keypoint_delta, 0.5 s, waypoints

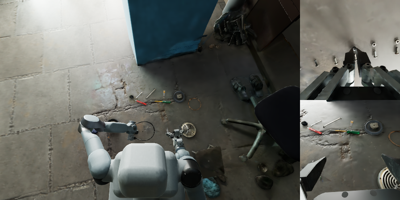R 192 1327 219, -11 59 80, 99 -2 15, 101. L -159 1543 193, 0 100 0, -99 0 17, 6. Camera 1554, 0 94 33, 100 0 0

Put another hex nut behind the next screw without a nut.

L500498500485500503515500498
